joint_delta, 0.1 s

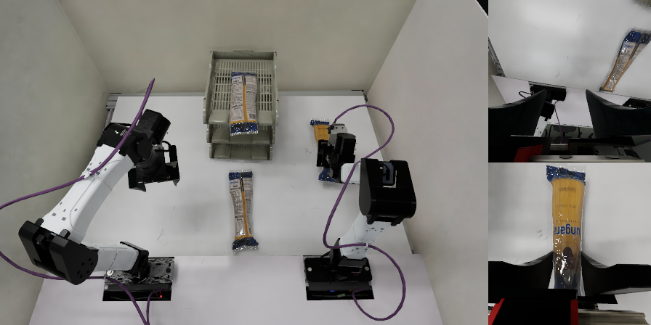R joints -5 101 39 24 -1 -4, 411 -333 27, 80 -3 -60, -2 -100 2, 51. L joints -23 75 77 -79 -9 -32, 208 228 209, 25 6 -97, 19 -98 -1, 85. Camera -161 -12 944, 51 -1 -86, -1 -100 0

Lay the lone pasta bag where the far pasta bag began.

R497509506509469495534 L500500500500500500501
